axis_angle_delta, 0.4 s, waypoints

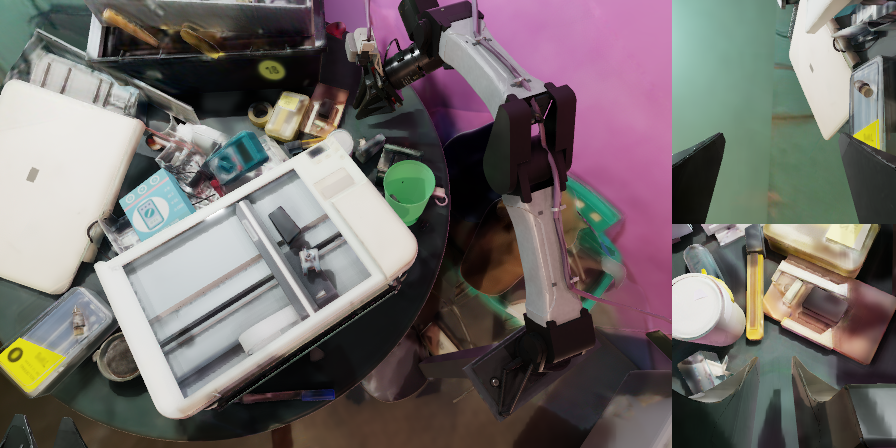R 539 -295 50, 29 80 -53, 92 -38 -8, 24. L 284 330 191, 80 -59 -12, -12 4 -99, 86. Camera 150 7 764, 28 -18 -94, -53 -85 1

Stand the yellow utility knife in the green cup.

right position: -0.5 4.1 -3.2; rotation: 0.02 0.70 0.72 4.3; gripper: 2.7
left position: 0.0 0.0 0.0; rotation: -0.36 0.00 -0.93 0.1; gripper: 8.7
